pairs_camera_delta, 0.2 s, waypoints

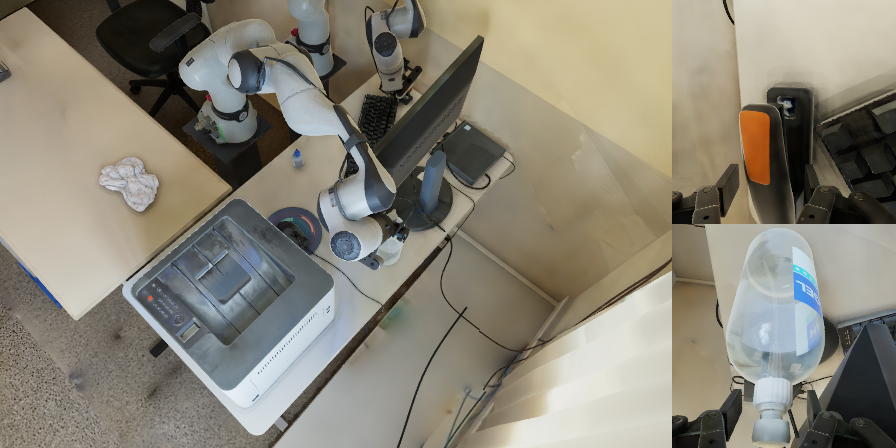R 157 -13 1397, 38 -18 91, -83 -50 25, 58. L 223 -514 1846, 20 9 98, -63 77 6, 58. Camera 1449, 0 -46 -89

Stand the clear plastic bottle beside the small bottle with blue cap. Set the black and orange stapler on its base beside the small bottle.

R: position x=-1 y=+0 z=+1 rotation rx=-0.2 ry=-0.1 rz=-0.2 grip=+1 | L: position x=+0 y=+4 z=+3 rotation rx=-0.3 ry=-0.6 rz=-0.3 grip=+1
